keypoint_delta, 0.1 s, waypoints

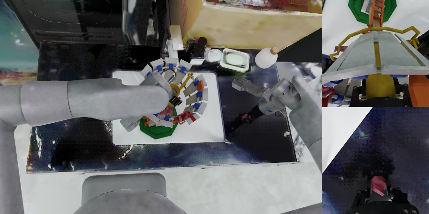R 471 862 255, 0 100 0, 67 0 74, 27. L 140 715 282, 36 86 35, -68 -1 74, 51. Camera 881, 14 94 31, 99 -15 0

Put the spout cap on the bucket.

R499500500520500520483500480 L500482501527502469472500528
